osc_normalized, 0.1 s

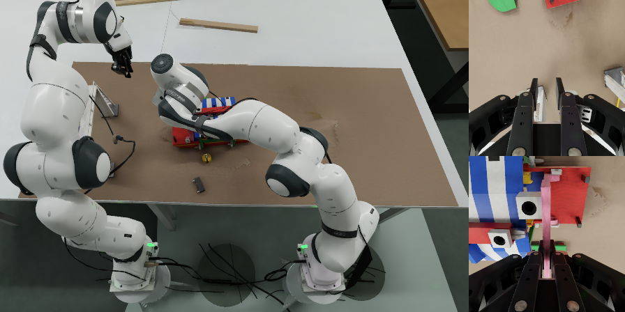R 511 182 193, 26 -3 -96, -11 99 -6, 9. L 559 374 340, 0 0 -100, -99 12 0, 25. Camera -189 -7 1126, 46 -1 -89, 0 -100 2

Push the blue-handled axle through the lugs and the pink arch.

[0.002, -0.002, 0.003, 0.000, 0.000, 0.000, 0.99, 0.000, 0.000, 0.000, 0.000, 0.000, 0.000, 0.44]
